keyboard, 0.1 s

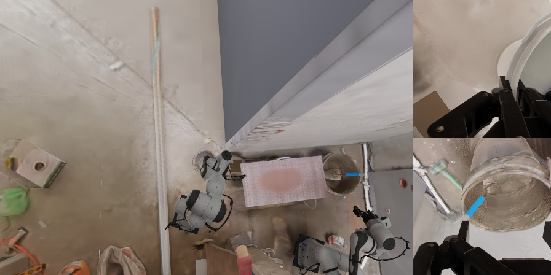R 1217 1764 -130, 17 86 48, -95 2 31, 89. L 317 2109 151, -8 98 -15, -86 0 51, 10. Camera 2283, 12 98 17, 99 -12 0

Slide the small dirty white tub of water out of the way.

L> d3 r4 s3 l1 x10
